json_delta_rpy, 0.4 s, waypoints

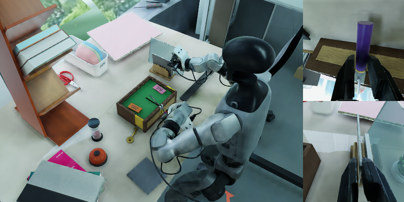R 394 -176 106, 90 -2 -44, 5 -99 14, 8. L 254 34 47, 51 -29 -81, 18 96 -23, 16. Camera -129 679 1012, 38 -52 -76, -81 -59 0

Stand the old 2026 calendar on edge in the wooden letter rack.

{"right": {"position": {"x": -1.5, "y": -1.9, "z": -2.9}, "rotation": {"roll": 0.1, "pitch": 0.7, "yaw": -0.6}, "grip": 0.26}, "left": {"position": {"x": -35.0, "y": 16.5, "z": 24.8}, "rotation": {"roll": 2.0, "pitch": 3.7, "yaw": 1.0}, "grip": 0.00}}
